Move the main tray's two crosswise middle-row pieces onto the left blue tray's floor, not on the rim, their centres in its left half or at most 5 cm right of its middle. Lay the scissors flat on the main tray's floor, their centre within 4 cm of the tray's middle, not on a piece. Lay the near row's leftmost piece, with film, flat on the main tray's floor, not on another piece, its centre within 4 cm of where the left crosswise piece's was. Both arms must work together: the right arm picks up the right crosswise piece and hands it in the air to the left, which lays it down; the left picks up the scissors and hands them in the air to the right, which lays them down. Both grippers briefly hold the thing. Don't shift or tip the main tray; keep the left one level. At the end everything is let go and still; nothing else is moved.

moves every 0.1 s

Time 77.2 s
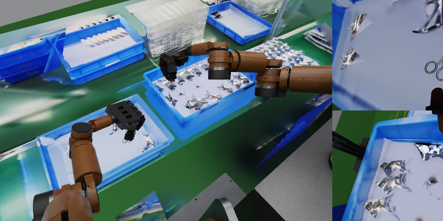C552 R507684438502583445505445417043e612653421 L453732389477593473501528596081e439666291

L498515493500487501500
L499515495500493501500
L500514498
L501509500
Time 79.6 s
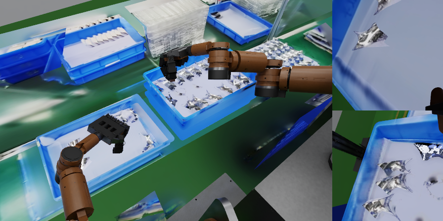C552 R507684438502583445505445417043e612653421 L435739375485594468476528593081e433681268

L490501489500497501500
L490501489499497500500
L490501490499497500500e501505492
L490501490500497500500e502505491
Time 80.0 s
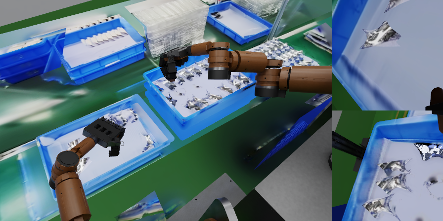C552 R507684438502583445505445417043e612653421 L431739370486593467472528592081e432682264

L491501489500497500500
L490501489500497500500
L490501489500497500500
L493501491
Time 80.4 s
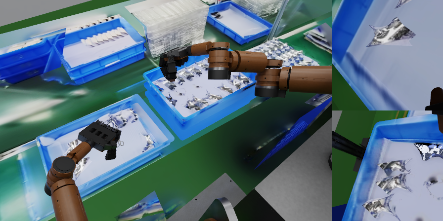C552 R507684438502583445505445417043e612653421 L427739366488593467468528590081e431684259

L494501494500498501500
L497500497
hold
L500496500
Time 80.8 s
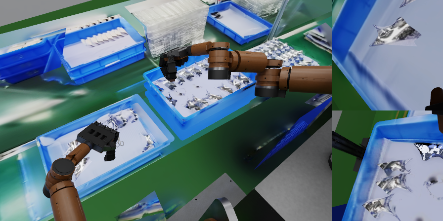C552 R507684438502583445505445417043e612653421 L426738365488593466466528590081e431684258

L500491500
L505486501501507500500
L510483502502514500500
L525485504501519499500
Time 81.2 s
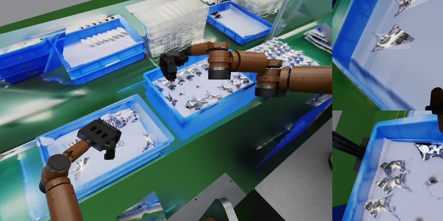C552 R507684438502583445505445417043e612653421 L430733365483594470480527594081e428682261

L539489506500523499500
L542492507500524500500
L540494507499523500500
L525496505499517500500
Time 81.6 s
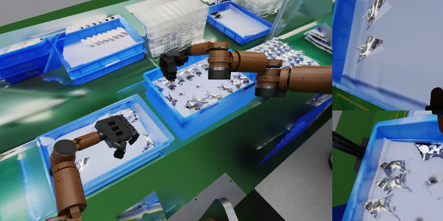C552 R507684438502583445505445417043e612653421 L446730367473593476513528595081e428676272

L511497504499512501500
L504499501499506500500
L501498501
hold
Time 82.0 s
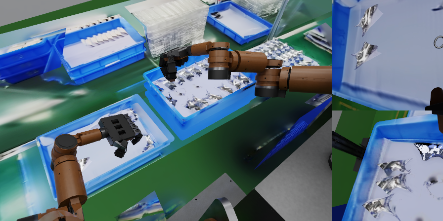C552 R507684438502583445505445417043e612653421 L448730368472593478521529594081e428673277

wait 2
L494505509500498500500
L487510518500497500500
L485511520500496500500
L485510521500496500500
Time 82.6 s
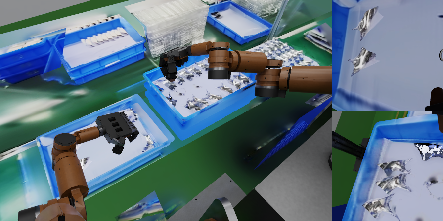C552 R507684438502583445505445417043e612653421 L442734375472593477516529594081e429669283

L493511512
L500510503
L501509500
L500506500
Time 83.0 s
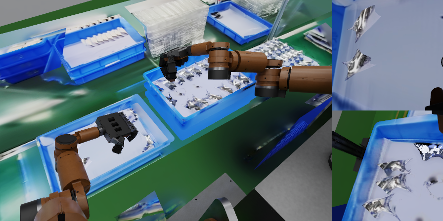C552 R507684438502583445505445417043e612653421 L441738377473593476515528595080e431666287

L500504500
L500503500
L495502497
L490501494
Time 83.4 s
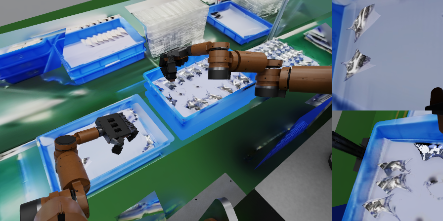C552 R507684438502583445505445417043e612653421 L440739376473593477515528595081e430666287

L488500492
L489500492
L488501493
L488501493
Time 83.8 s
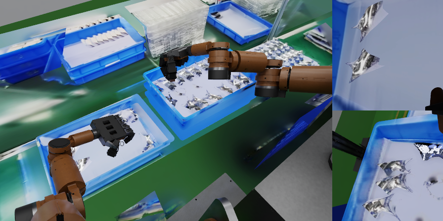C552 R507684438502583445505445417043e612653421 L435739373473593476515528595081e428666285

L488500493
L488500494
L487500495
L487500495
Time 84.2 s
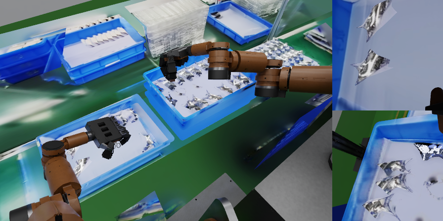C552 R507684438502583445505445417043e612653421 L431739371473593476515528595081e426666284

L487500494
L500500500
L500500500
L501501499
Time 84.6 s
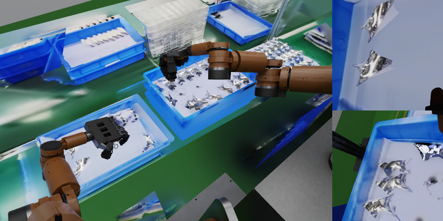C552 R507684438502583445505445417043e612653421 L429739370473593477515528595081e425666284

L507501502
L511501504
L507500502
hold
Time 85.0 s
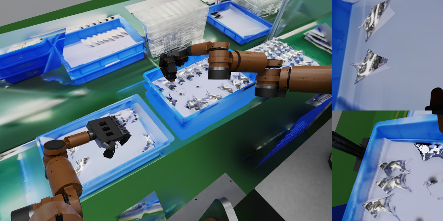C552 R507684438502583445505445417043e612653421 L432739371473593477515528595080e426666284

hold
hold
L499500502
L498499503
L498499503
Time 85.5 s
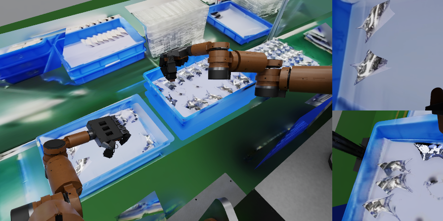C552 R507684438502583445505445417043e612653421 L432739372473593476515529595080e426665285

L497501503500499499500
L497501502
L497501500
L494501497
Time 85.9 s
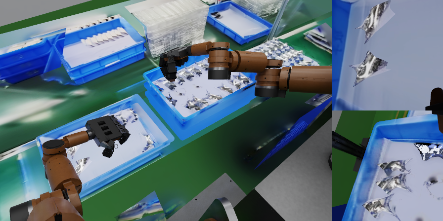C552 R507684438502583445505445417043e612653421 L430739372474594476515528595080e426664286

L490501495
L489500495
L489500495
L489500496
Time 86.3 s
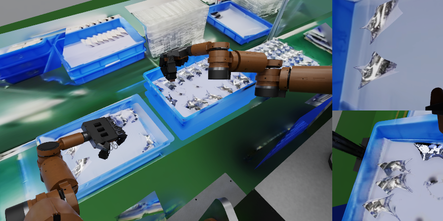C552 R507684438502583445505445417043e612653421 L426739370474594476515528595081e424663286

L489500496
L490500495
L490500495
L494500496500493500500
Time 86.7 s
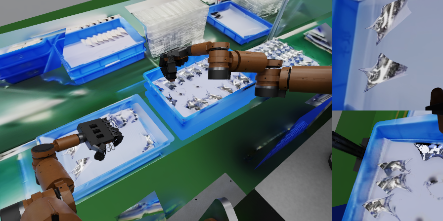C552 R507684438502583445505445417043e612653421 L422739369475594475512528595081e422662285

L499500497500487500500
L502503494500487501500
L501503495499486500500
L501503496500487500500
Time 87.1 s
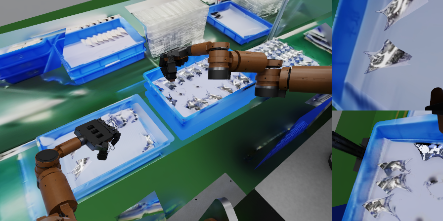C552 R507684438502583445505445417043e612653421 L422739368481594470492529595081e424675271

L502502496500487500500
L502502496499486500500
L502502496500486500500
L502501497500486501500
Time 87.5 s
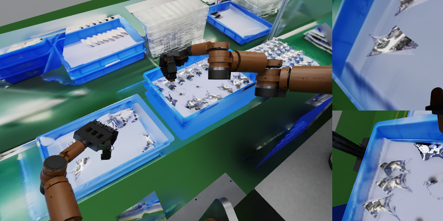C552 R507684438502583445505445417043e612653421 L423739367489593466471529591081e427681262

L502501496500486501500
L502501497500486501500
L503502497500486500500e518512489
L503502497500487500500e522512491
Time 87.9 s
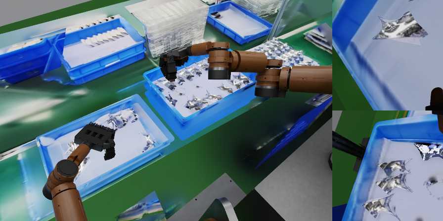C552 R507684438502583445505445417043e612653421 L424739366496593465452529583081e434686255

L503501498500486500500
L502500498500486501500
L503501498500486501500
L503501499500486500500
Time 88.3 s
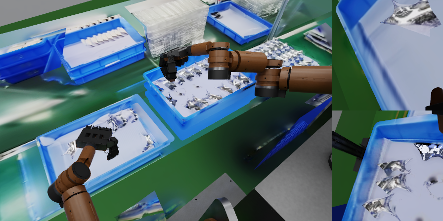C552 R507684438502583445505445417043e612653421 L425739365504593465435529570080e445690254

L503501499500486500500
L503500499500486500500
L504500499500486500500
L504500499500485500500
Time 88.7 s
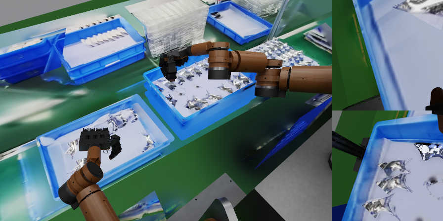C552 R507684438502583445505445417043e612653421 L426739365511594466421529554080e462691256

L505500500500485500500
L505501500500486500500
L505500500500486500500e532491511
L503496501500492499500e510496505
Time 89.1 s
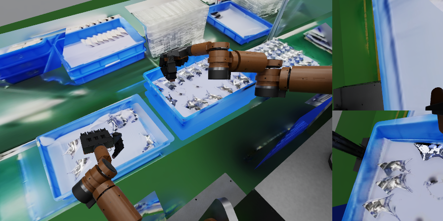C552 R507684438502583445505445417043e612653421 L428739365518593469412529537080e478688261

L499491502
L498493501
L500498500
hold
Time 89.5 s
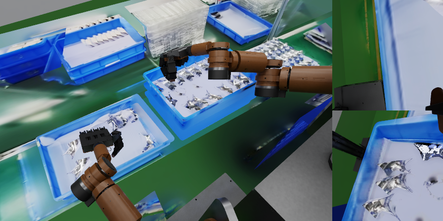C552 R507684438502583445505445417043e612653421 L428737365518593470412529537080e477688262

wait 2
L499492501
L499484502500501500500
L500486510500510501500
L501491517500518501500e442508497
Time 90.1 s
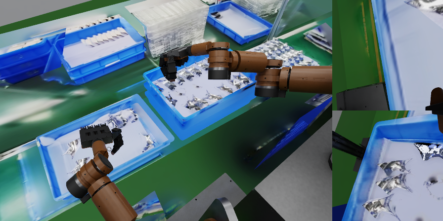C552 R507684438502583445505445417043e612653421 L428732368515593468416529546080e470688263

L499493519499522501500e430503499
L497493520499524502500
L498492520500522501500
L498493519500520501500
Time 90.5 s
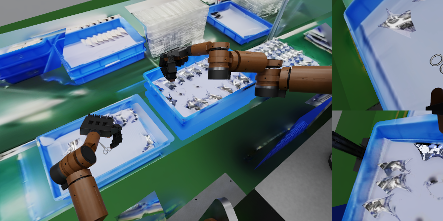C552 R507684438502583445505445417043e612653421 L429729376502593464436529571081e445686265

L498495514500515501500
L499496509500510500500
L500498504500504500500
hold
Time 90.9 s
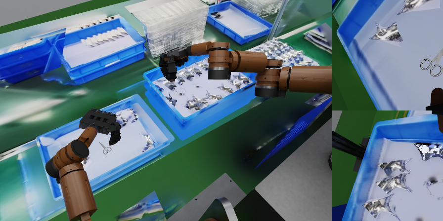C552 R507684438502583445505445417043e612653421 L428728380497593464445528579081e436682268

hold
hold
hold
L495502498500506500500
L489505496500511500500
